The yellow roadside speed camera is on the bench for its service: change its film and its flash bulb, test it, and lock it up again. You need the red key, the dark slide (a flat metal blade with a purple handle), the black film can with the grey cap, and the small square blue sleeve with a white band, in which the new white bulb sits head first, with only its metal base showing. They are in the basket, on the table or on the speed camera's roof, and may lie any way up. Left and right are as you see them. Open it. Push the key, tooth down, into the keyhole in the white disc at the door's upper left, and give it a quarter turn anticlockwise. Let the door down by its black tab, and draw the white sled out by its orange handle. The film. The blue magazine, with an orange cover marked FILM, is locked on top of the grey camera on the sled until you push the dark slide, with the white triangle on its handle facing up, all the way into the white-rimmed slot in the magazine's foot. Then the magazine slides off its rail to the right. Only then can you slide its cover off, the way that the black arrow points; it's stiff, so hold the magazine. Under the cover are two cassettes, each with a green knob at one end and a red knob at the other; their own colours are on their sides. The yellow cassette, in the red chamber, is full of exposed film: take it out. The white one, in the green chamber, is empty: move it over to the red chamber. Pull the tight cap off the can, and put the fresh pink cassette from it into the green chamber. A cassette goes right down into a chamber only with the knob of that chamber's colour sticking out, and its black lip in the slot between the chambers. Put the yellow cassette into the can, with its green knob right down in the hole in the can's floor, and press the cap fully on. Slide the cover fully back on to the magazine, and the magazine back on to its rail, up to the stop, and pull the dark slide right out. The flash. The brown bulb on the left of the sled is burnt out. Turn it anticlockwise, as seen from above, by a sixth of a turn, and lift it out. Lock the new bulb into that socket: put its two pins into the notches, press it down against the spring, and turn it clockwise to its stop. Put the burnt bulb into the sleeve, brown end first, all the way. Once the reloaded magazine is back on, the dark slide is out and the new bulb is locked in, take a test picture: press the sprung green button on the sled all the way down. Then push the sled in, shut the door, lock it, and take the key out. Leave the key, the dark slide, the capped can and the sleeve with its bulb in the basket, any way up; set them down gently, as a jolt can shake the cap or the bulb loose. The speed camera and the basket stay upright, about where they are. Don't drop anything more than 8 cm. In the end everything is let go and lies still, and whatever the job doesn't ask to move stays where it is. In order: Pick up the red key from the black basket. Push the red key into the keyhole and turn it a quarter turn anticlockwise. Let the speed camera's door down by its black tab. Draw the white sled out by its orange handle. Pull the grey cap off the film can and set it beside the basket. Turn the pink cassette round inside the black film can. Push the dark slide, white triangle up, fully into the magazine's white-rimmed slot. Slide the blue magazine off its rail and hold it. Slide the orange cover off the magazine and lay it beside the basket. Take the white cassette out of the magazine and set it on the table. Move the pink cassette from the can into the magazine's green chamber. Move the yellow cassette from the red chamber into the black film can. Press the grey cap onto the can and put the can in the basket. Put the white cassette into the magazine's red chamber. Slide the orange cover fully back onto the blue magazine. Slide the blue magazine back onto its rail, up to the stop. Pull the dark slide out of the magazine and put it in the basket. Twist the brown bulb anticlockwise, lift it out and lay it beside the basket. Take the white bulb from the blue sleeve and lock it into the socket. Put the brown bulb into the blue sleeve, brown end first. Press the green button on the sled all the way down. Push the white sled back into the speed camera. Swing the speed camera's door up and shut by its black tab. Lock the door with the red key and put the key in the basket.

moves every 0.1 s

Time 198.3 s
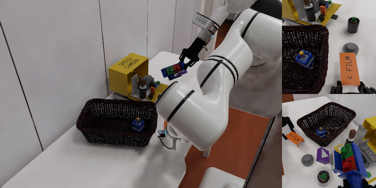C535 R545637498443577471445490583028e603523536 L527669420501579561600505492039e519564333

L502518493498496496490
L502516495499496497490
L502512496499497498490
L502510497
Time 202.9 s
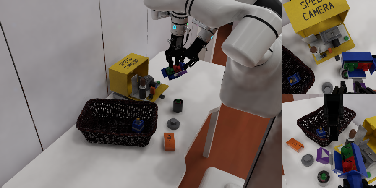C535 R545637498443577471445490583028e603523536 L534624478499599511585495553024e514534421

L502503506498499501500
L503503505
L502502505499499501500
L501502505
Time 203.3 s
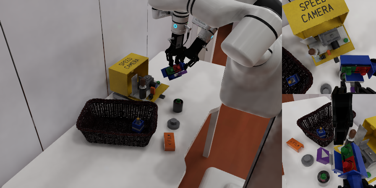C535 R545637498443577471445490583028e603523536 L534624481497600509584497555024e518534424

L502502505499499501500
L501502503
L501502500
L500502498
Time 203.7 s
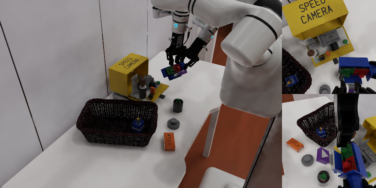C535 R545637498443577471445490583028e603523536 L534624483497600509583498556024e519535426

L500502498
L500502499
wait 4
L500502501
L499505502
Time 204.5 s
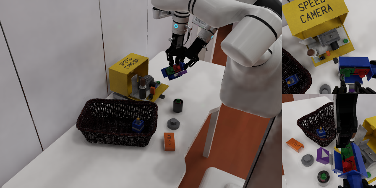C535 R545637498443577471445490583028e603523536 L535625483497600508583498555024e519535426

L499506502
L499506502499500500500
L500506503
L500506502
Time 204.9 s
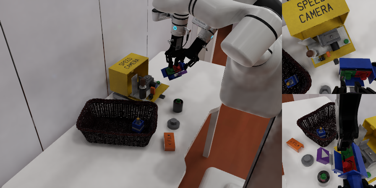C535 R545637498443577471445490583028e603523536 L534628483497600507583499555024e520537428

L500506502
L499506503499500500500
L499506503
L500506502
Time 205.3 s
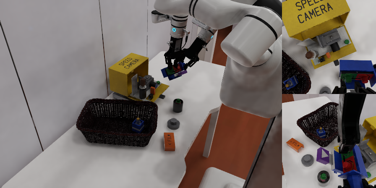C535 R545637498443577471445490583028e603523536 L534630484497600506583499555024e521539429

L500506503
L499505503
L499506502
L499506502
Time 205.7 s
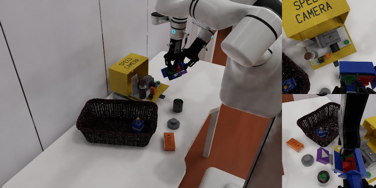C535 R545637498443577471445490583028e603523536 L533632485497600506583499555024e522540430

L499506501
L499506501
L500506501
L500505501
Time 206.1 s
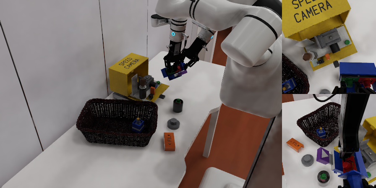C535 R545637498443577471445490583028e603523536 L533634485497600506583499555024e522542430

L500503501500499500477
L499501501500499500477
L500501500500500500488
L500500500500500500489
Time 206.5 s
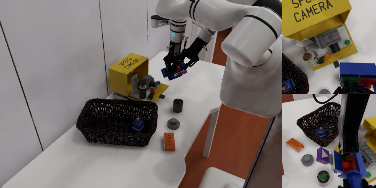C535 R545637498443577471445490583028e603523536 L533635486497600506583499556012e522542430

L500500500500500500489
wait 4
L502496496
L505492493
L507486485501498500490
L508483479501497501490
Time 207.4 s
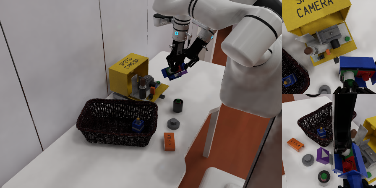C535 R545637498443577471445490583028e603523536 L535632482496600506582499557012e520539428

L499488472500490502490
L490494468501483503490
L485498467501481503490
L486498469502481503490e484495480
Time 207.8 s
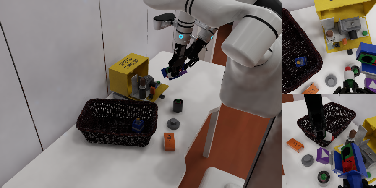C535 R545637498442576471445490583028e603523536 L534630468491599505566502575012e514533420

L487500470501481504490e486498483
L487502470500482503490
L487502471500482503490
L487503472500481503490
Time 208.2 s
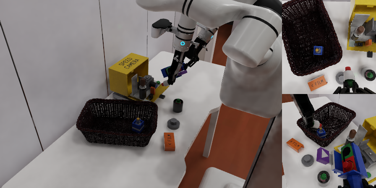C535 R545637498442576471445490583028e603523536 L529631455485599502543504590012e510532414

L489504473500481503490
L489505473500482503490
L489505474500482503490
L489506475500481503490
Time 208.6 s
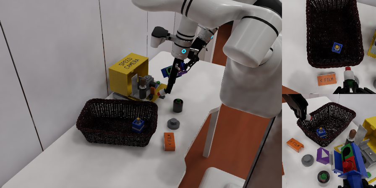C535 R545637498443577471445490583028e603523536 L525633445482598498519506598012e508531411

L490507476500481503490e492507490
L490508476500481502490e491509490
L490509476499481502490
L490509476499481502490
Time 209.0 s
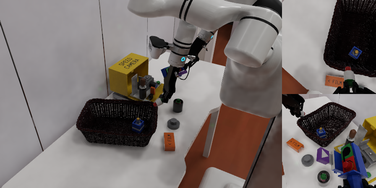C535 R545637498443577471445490583028e603523536 L521636435480598492490506599012e505533408

L491510477500482502490
L491511478500481501490
L491511479500481501490
L491512479500481502490
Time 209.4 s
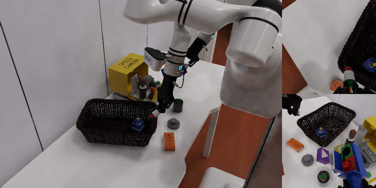C535 R545637498443577471445490583028e603523536 L518641425480597486463506593012e502536403

L491513479499481502490
L492513479499481502490
L491514480499480503490e493516488
L492515480499481503490e493517487
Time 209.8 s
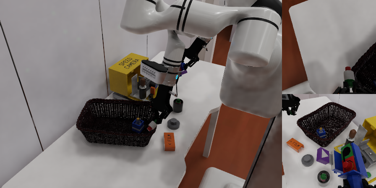C535 R545637498443577471445490583028e603523536 L514647416482596478436505576012e500541399

L493516479499481502490
L493516479498481502490
L492517480498481503490
L493518481498481503490
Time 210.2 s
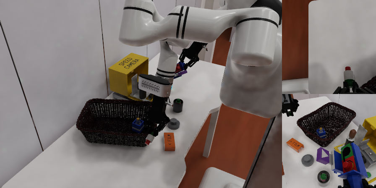C535 R545637498443577471445490583028e603523536 L511653407485595471417503555013e498547395

L494519481498481503490
L493519481498481503490
L494520481497481502490
L494521481497481502490
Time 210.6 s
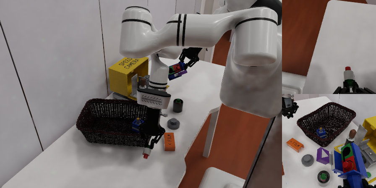C535 R545637498443577471445490583028e603523536 L507661400489593464405501530012e498553392

L496522481497481501490
L497521483497482501490
L499513489498488501490
L501512493498493500490e502515495
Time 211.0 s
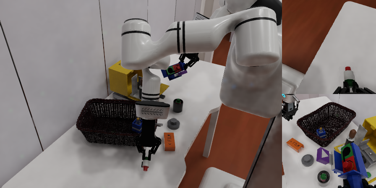C535 R545637498443577471445490583028e603523536 L505668394495591460401499510012e498559389

L500514495499494500490e502517496
L500514494499495500490
L500512496499496500490
L500510497499497500490
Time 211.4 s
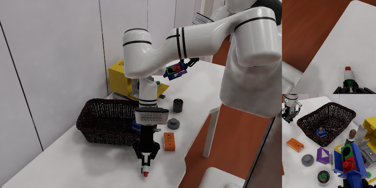C535 R545637498443577471445490583028e603523536 L505673392498591458400499503013e498563388

L501505499
L501504499
L500506500
L500508500
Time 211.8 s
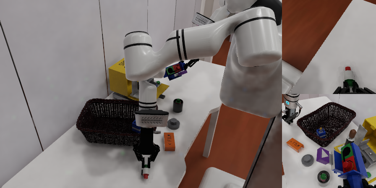C535 R545637498443577471445490583028e603523536 L505676392498591458400499503013e499565389

L500507500
L501506499
L500503500500500500514
L500501500500500500511
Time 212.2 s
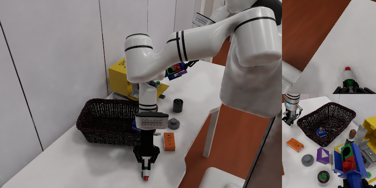C535 R545637498443577471445490583028e603523536 L505677392498591458400499503018e499567389

L500500500500500500508
hold
hold
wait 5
L500489507
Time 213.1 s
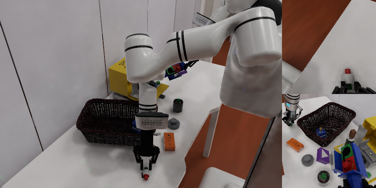C535 R545637498443577471445490583028e603523536 L505677392498591458400499503023e499566389

L500479515
L503468524503501499500
L507461527505502497500
L511458527510504495500
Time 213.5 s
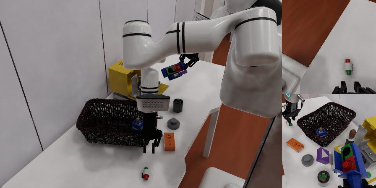C535 R545637498443577471445490583028e603523536 L508666401500592461400502504023e498559391

L515458526514506494500
L515462526515507493500e496476472
L515467528515507493500e498483474
L515476525514506493500
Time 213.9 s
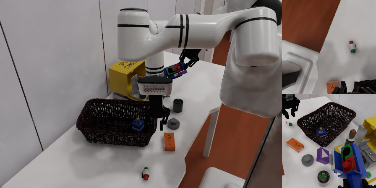C535 R545637498443577471445490583028e603523536 L516649414508598484402511519023e496549381

L515482527513506494500
L510488519509504496500
L512492522509505495500
L514494528512506494500
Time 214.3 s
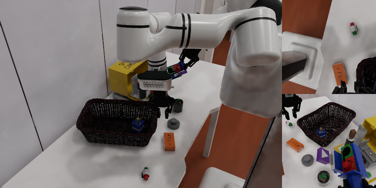C535 R545637498443577471445490583028e603523536 L521645425515599499405514529023e496548378

L512496523510504495500
L511500522509505495500
L513502529511507495500
L512502526509504495500
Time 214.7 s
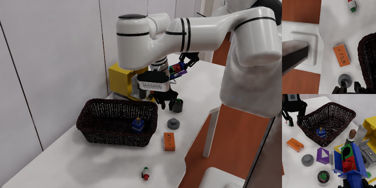C535 R545637498443577471445490583028e603523536 L526645435522597512409516539023e496551376

L511504525510505495500e501521497
L512506531512507494500e502526497
L510506523509505495500
L510507524510505496500
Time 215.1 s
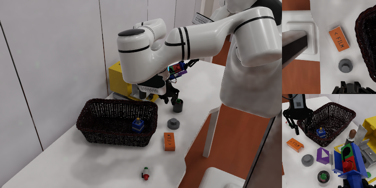C535 R545637498443577471445490583028e603523536 L529647446529593523414514550023e497559376

L511509529512506495500
L510507523509504495500
L510507523509505495500
L511510530513507495500
